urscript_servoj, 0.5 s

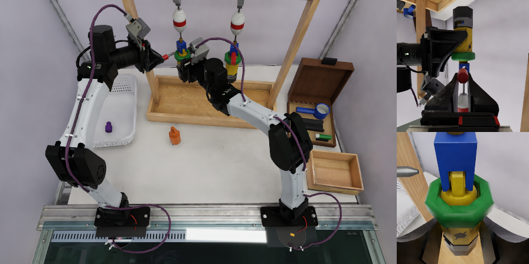R joints 38 114 92 22 1 1, 491 74 289, 80 60 1, 60 -80 -1, 44. L joints -6 94 102 -27 46 15, 436 146 372, 58 -78 -23, 80 59 1, 16. Camera -180 3 948, 50 2 -87, 0 -100 -2
servoj([0.6555, 1.9871, 1.6108, 0.3863, 0.0255, 0.0120]) # right
rq_move(128) # right
servoj([-0.1055, 1.6482, 1.7759, -0.4745, 0.8029, 0.2595]) # left
rq_move(210) # left

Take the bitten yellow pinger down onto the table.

servoj([0.6116, 1.9716, 1.3872, 0.6217, -0.1970, 0.0080]) # right
rq_move(169) # right
servoj([-0.1555, 1.3195, 1.1642, -0.0774, 0.6481, 0.2339]) # left
rq_move(255) # left
